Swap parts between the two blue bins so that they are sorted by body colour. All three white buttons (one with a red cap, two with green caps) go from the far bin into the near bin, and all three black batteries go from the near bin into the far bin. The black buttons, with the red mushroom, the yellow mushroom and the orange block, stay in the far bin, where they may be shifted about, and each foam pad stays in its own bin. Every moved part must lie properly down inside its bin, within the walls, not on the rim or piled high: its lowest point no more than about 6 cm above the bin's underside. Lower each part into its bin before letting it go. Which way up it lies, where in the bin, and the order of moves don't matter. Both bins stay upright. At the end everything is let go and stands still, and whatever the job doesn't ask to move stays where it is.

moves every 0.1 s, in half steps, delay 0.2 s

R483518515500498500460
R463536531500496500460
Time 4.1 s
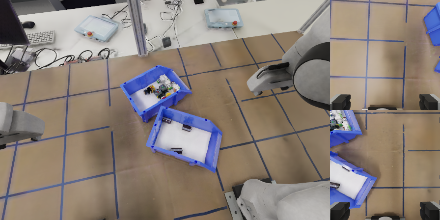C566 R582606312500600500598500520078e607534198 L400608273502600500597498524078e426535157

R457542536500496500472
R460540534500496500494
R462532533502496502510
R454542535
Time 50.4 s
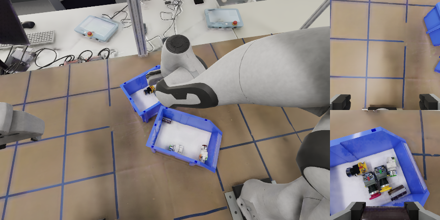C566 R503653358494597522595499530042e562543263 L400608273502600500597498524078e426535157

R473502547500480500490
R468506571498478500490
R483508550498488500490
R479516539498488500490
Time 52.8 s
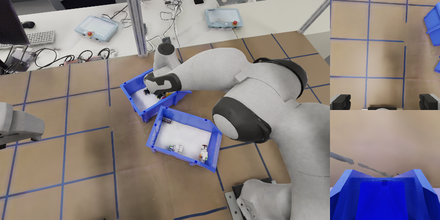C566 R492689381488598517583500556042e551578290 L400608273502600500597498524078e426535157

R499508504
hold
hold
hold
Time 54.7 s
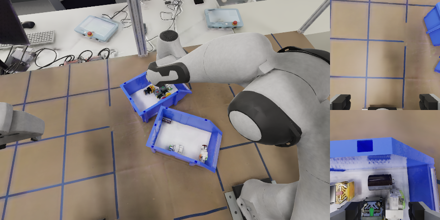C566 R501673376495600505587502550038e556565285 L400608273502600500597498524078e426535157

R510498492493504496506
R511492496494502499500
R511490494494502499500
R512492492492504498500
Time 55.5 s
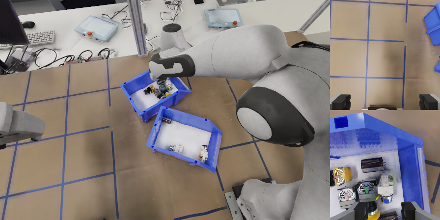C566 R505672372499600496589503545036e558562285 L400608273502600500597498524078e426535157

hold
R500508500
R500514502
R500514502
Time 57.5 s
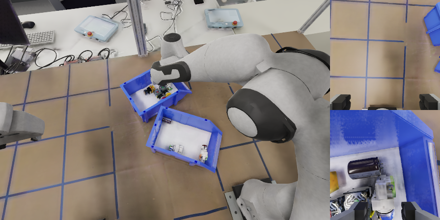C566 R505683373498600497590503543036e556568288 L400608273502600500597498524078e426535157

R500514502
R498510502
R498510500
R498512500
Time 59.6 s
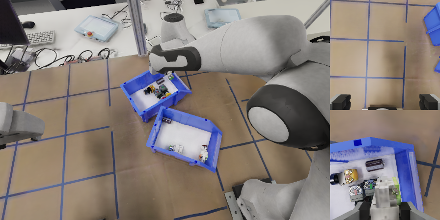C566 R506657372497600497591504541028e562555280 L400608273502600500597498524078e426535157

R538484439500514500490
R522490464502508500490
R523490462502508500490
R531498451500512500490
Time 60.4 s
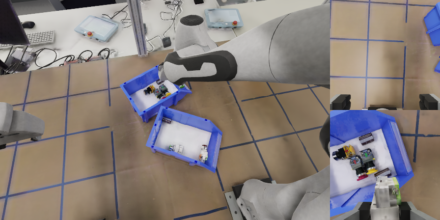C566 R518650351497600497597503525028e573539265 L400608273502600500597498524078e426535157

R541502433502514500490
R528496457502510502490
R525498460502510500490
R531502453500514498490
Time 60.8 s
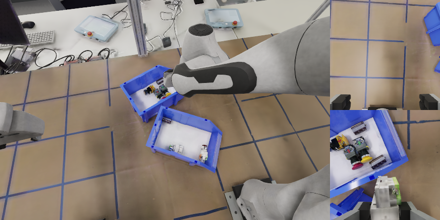C566 R524650341497600498599503517028e578534258 L400608273502600500597498524078e426535157

R539502433500514500490
R526498455502508500490
R525500462502508500490
R529502453500514500490
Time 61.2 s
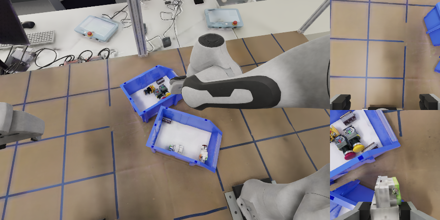C566 R530650331497600498600503508028e585531251 L400608273502600500597498524078e426535157

R541500433500516500490
R528496457502508500490
R525500460502508500490
R527504453500514500490
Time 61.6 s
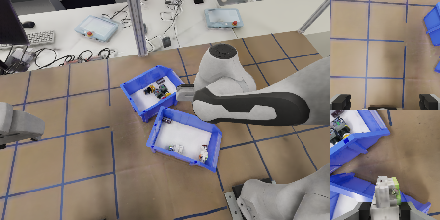C566 R537649321497600499600503500028e592528244 L400608273502600500597498524078e426535157

R540502431500514500490
R526496455502508500490
R525500460502510500490
R528504455500514500490
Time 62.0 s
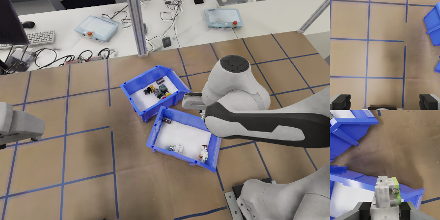C566 R543650311497600499600503492028e599527237 L400608273502600500597498524078e426535157

R539506433500514500490
R526500455502508502490
R524514464502510500490
R527528461500514500490e501502476
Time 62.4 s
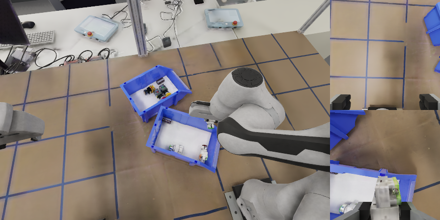C566 R548650301497600499599503483028e605527230 L400608273502600500597498524078e426535157

R535538442500514500490e508502465
R520548463502510502490
R504562491500506500490
R492576509500506500490
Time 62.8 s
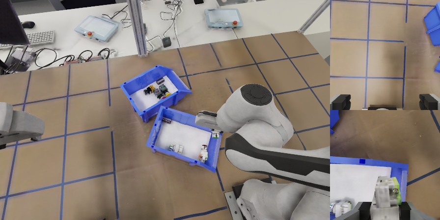C566 R554657293497600500597503474028e604527229 L400608273502600500597498524078e426535157

R489576512
R489566512
R491556514
R491544512
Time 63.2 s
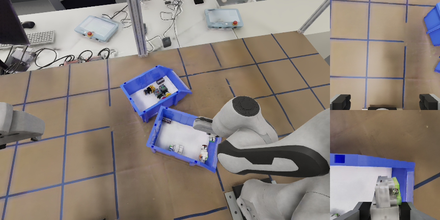C566 R553672295498600500596502472028e591528243 L400608273502600500597498524078e426535157

R494534507
R498528502
R500526500
R502522502
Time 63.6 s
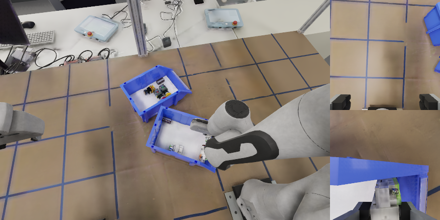C566 R551680296497600500596502472028e581532252 L400608273502600500597498524078e426535157

R500518502
R500514502
R500516500
R502514500
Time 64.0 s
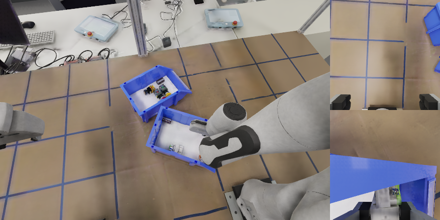C566 R551684297497600500596503472028e577534257 L400608273502600500597498524078e426535157

R502514500
R502508502
hold
hold
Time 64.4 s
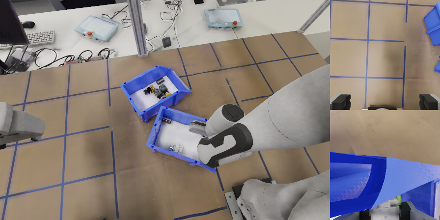C566 R551687297497600500596503472028e575536260 L400608273502600500597498524078e426535157

hold
hold
R502500498500500500514
R500500498500500500510
R500500500500500500510
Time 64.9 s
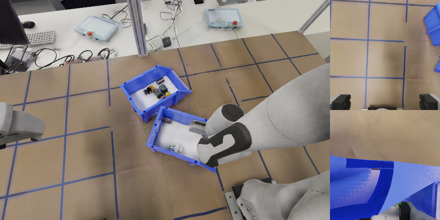C566 R551687297497600500596503472028e575536261 L400608273502600500597498524078e426535157

hold
hold
hold
hold
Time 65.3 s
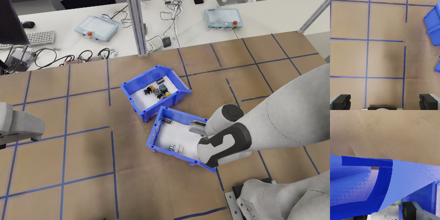C566 R551687297497600500596503472037e576535259 L400608273502600500597498524078e426535157

R500470500
R502440500
R499434494
R504438493 L523512507501504504460
R508442502 L548524513502508509460
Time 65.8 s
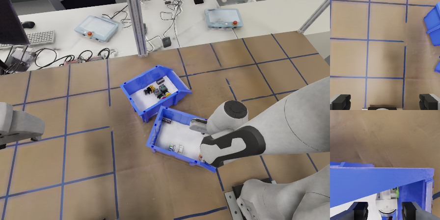C566 R551677297496600500596504472037e583531251 L400608273502600500597498524078e426535157

R506430501 L564532516503510513460
R516430501498496500500 L560530517504510511477
R526440504500492498500 L555528518504510511500
R530442511500490498500 L562532517502510511500
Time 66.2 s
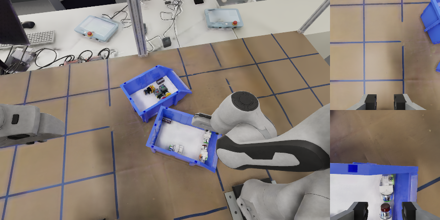C566 R552664297497600499596503473037e599527238 L411613276495600502598505517016e426535158

R522462505500494498500 L543522511502506509500
R525464505498494498500 L538520512502506509500
R532462511500490498500 L544524514504508509500
R539444517500488500500 L566534516503510513500
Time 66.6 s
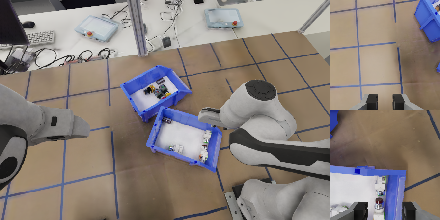C566 R557655299498600499598502479037e611528226 L421617278489599504599511511017e426533161

R529460508500492500500 L545524512502506509500
R527468508500492498500 L536518514502506509500
R532464511501490496500 L544522516502510509500
R545446518500488498500 L566534518501512513500
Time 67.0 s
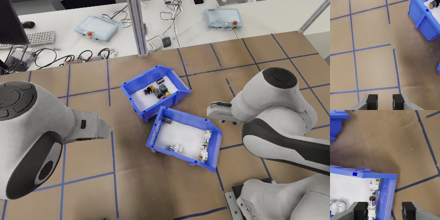C566 R563646301498600500599502486037e619530217 L431622281482598507598517505017e427532166

R532462511500492500500 L544522514502506509500
R527470508500492498500 L535518516502506509500
R532464511499490496500 L544522516504508509500
R545444518500488498500 L566534518503510513500
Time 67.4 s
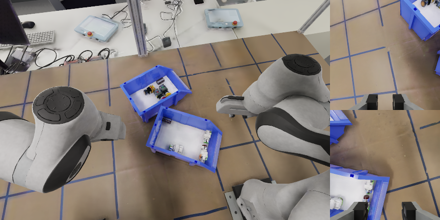C566 R570638304498600500600502493037e623533210 L441627284476597510597524498017e429530173

R532460511500492500500 L542522515502506509500
R527470508500492498500 L535518516502506509500
R530466511500490498500 L543524518504510509500
R543446518500488498500 L568536519503510513500
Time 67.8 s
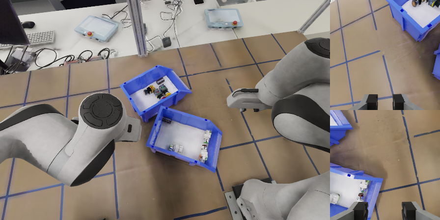C566 R576629306499600500600501500037e627536204 L451632287470595513595531493017e431528182

R533462509498492500500 L542524515502506509500
R527470508498492498500 L535518518502506509500
R532464513500490498500 L544522516502508511500
R545446518500488498500 L568534519503510513500
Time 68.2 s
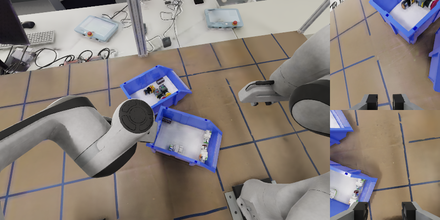C566 R583621309499600499600501507037e629538201 L461637290465592517592537487017e432528193

R533462509500492498500 L541522517503506507500
R527468508500492498500 L533520519503506507500
R530464513500490498500 L542524515504510511500
R546446516500488498500 L568536519503510513500
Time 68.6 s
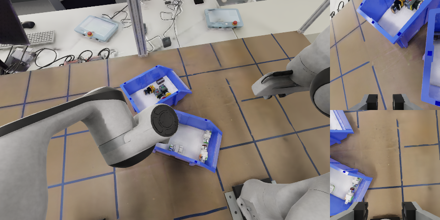C566 R590613311500600500599500515037e630540199 L471643293460589521588543482017e431529208

R533464509498492498500 L544526516502504509500
R510490502 L535520520502506509500
R498506502 L543522518504510511500
L566536518503510513500
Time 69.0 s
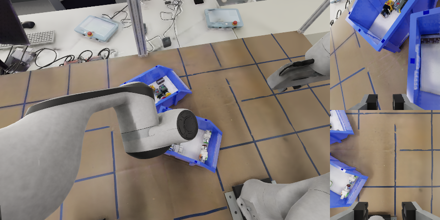C566 R596605313500600499598500520037e631540199 L481648296456586525584550477017e431534224

L541528517502506509500
L534522522503506507500
L540524521504510509500
L563540520503512513500
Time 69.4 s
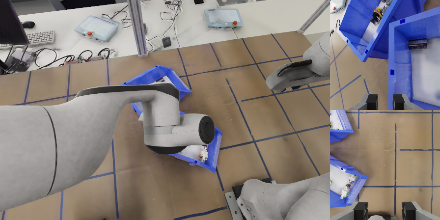C566 R595605313500600500598500520037e631540199 L490654299452583529579555473017e434541236

L542530515502506511500
L532524521504506509500
L535524526504508509500
L547540520504508511500
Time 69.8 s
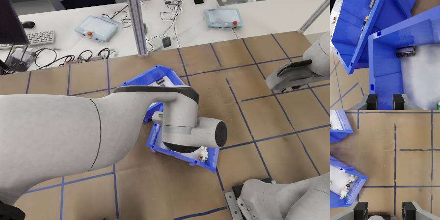C566 R595605313501600500598499520037e631540199 L500660302448578534573561469017e441549245

L539534517502506509500
L516522520503504505500
L502520519501504504500
L499526516
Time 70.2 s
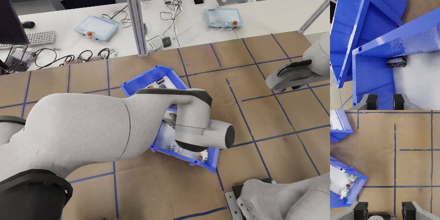C566 R595605313501600500598499520037e631540199 L507667306446575538568566467017e447556249

L501522513
L504512509
L502510509502502502500
L502514509
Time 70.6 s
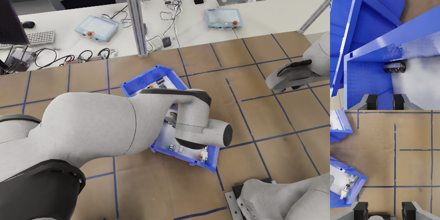C566 R595605313501600500598499520037e631540199 L507671308445574539566567466017e448559251

L500516508
L500512508502502502500
L501506506
hold
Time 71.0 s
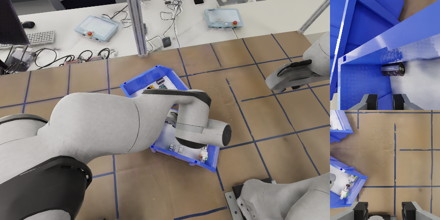C566 R595605313501600500598499520037e631540199 L507674310444573540565568466017e449561252

hold
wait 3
L492506519505498495500
L483514539512496492500
L475522550514496491500
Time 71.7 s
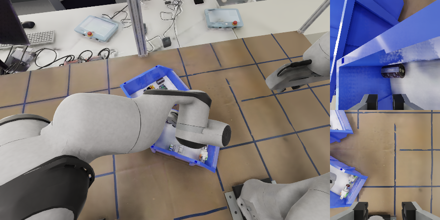C566 R595605313501600500598499520037e631540199 L507674311445572541565568467017e449562253

L475526548514496491500
L487528530510498492500
L495532515505500495500
L501536504
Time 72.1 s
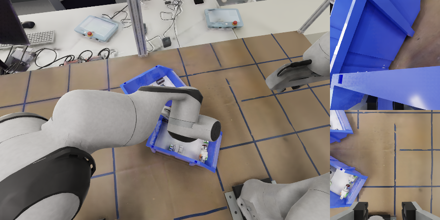C566 R595605313501600500598499520037e631540199 L502679320448572546570567475017e448564255

L502534502
L502518500
L498514498
L501512496496504501500
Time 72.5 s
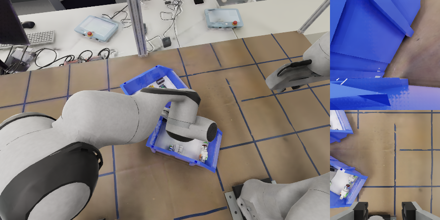C566 R595605313501600500598499520037e631540199 L502683321448571547570567476017e449567257

L503512495494506501500
L506512491494508501500
L508514490493508503500
L509514488493510503500
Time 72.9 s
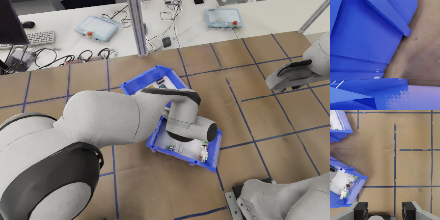C566 R595605313501600500598499520037e631540199 L503683321449571548568568472017e449567256

L509514488494508501500
L505514487494508501500
L501514486493508503500
L498514481496494499500
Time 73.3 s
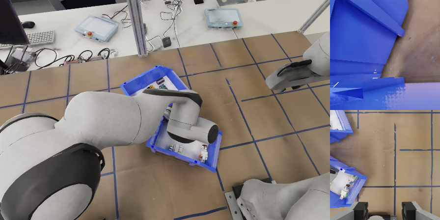C566 R595605313501600500598499520037e631540199 L504684320450571549564569466017e450567256

L494516478499478496500
L494516478499470496500
L496516481498470498500
L496514481498472498500
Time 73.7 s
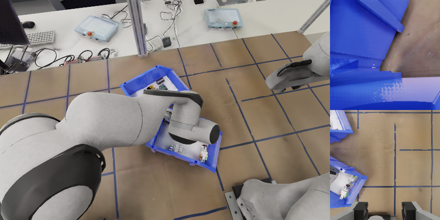C566 R595605313501600500598499520037e631540199 L504684317446572543569568474017e451568256

L496514481498472498500
L496514483498472498500
L496514483500470498500
L496514483503476495500
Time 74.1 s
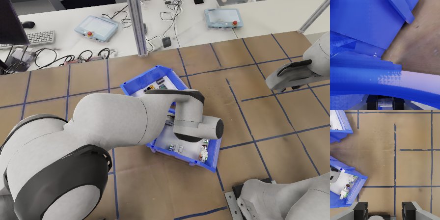C566 R595605313501600500598499520037e631540199 L504685314439573532574566489017e453570256

L496514483506484491500
L493514484509486488500
L491514484508486490500
L493514484510486492500
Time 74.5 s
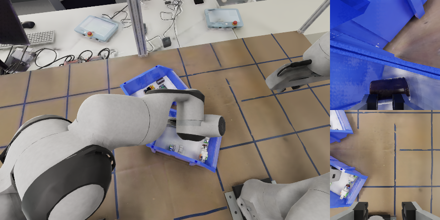C566 R596605313501600500598499520037e631540199 L504686311439575527578562503017e453570256

L496516483510486492500
L496516483510486490500
L495516485510486490500
L496512491505492495500
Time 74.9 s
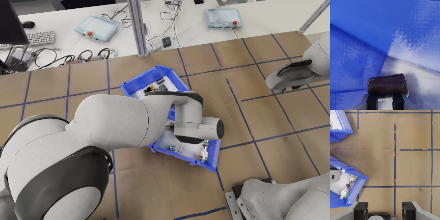C566 R596605313501600500598499520037e631540199 L504687308441576527581557516017e453569256

L497508497
L498482502496506501500
L502456500493512503500
L503454497490522506500
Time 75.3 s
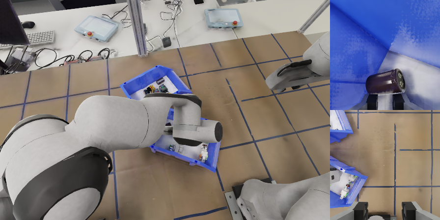C566 R596605313501600500598499520037e631540199 L504688307442577527581556518017e452567255

L502472492486528507500
L500496492484530509500
L500494498484530507500
L502490498486530507500
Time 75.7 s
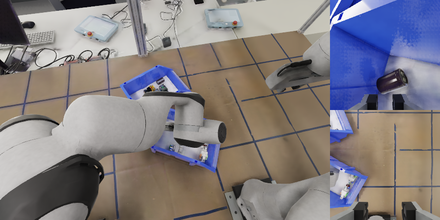C566 R596605313501600500598499520037e631540199 L505682306443576531579561497017e451563253

L503490497486530507500
L501496494484530509500
L503496497484530509500
L502496498484530507500
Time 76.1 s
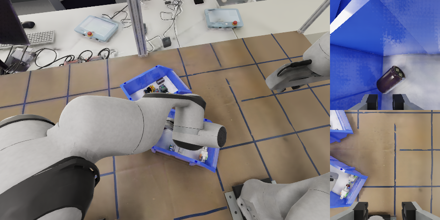C566 R595605313501600500598499520037e631540199 L506680306445576535572564473017e450562252

L503496497486532507500
L499496496491518504500
L498498498
hold
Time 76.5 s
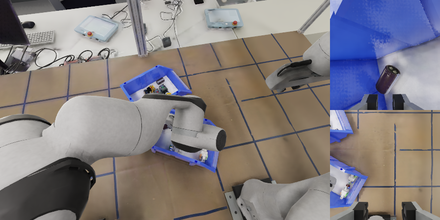C566 R595605313501600500598499520037e631540199 L506680305448576539561565454017e450561252

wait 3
L489500522502502500500
L480500545506506501500
L472500562508508502500
L475504560508508502500
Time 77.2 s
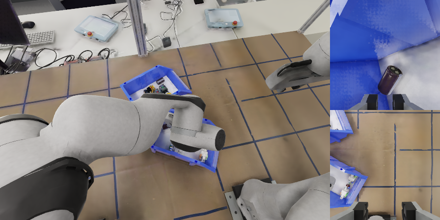C566 R595605313501600500598499520037e631540199 L504679310448575541560566454017e449561252

L485516542506506501500
L495530525
L500538508
L501534504
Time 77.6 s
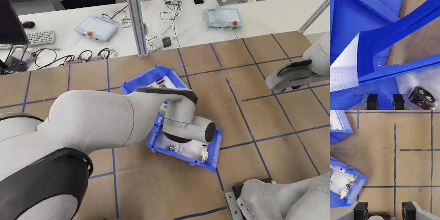C566 R595605313501600500598499520037e631540199 L500682318449574545558568454017e448563254

L502516500
L503512497
L505508495498498498500
L508508491497494497500
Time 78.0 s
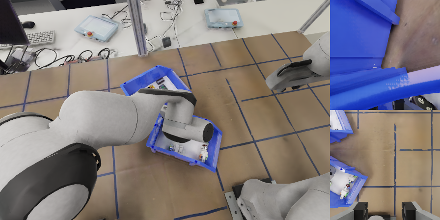C566 R595605313501600500598499520037e631540199 L500685319449573545557568454016e448566256

L510506490493492496500
L515506489493492496500
L515506487493492496500
L513508486493492496500
